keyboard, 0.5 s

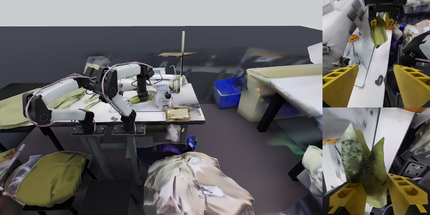R -127 569 833, -4 99 11, 32 12 -94, 36. L -304 524 803, 73 64 25, 25 9 -96, 73. Camera 712, 0 61 79, 100 0 0

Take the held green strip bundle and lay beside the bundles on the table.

R> a38 r4 i1 e1 x11 L> d29 f21 w3 k1 e1 l1
